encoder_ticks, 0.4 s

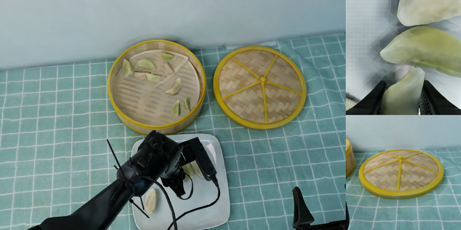R joints -1 -1 3 -9 16 10, 181 -295 168, 97 -2 -22, -2 -100 -1, 99. L joints -44 121 -84 -5 52 32, 291 -7 21, 3 -7 -100, -96 -29 0, 25. Camera 149 8 773, 36 -5 -93, -14 -99 0
2037,2034,2081,1944,2225,2163,99,1550,3430,1093,1986,2636,2414,25

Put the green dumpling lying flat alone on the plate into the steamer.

2037,2034,2081,1944,2225,2163,99,1550,3430,1093,1986,2636,2413,18
